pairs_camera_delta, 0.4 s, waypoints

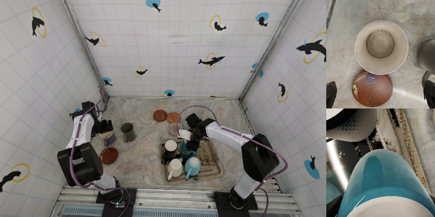R 157 218 853, -22 57 79, 24 -76 61, 74. L -358 141 831, -5 45 89, 93 -30 20, 95. Camera 864, -1 -66 -75

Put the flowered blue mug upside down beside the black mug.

R: position x=+7 y=+23 z=-2 rotation rx=-4.4 ry=+2.8 rz=-0.8 grip=-41 | L: position x=+0 y=+0 z=-3 rotation rx=-1.9 ry=-0.2 rz=+2.1 grip=+1
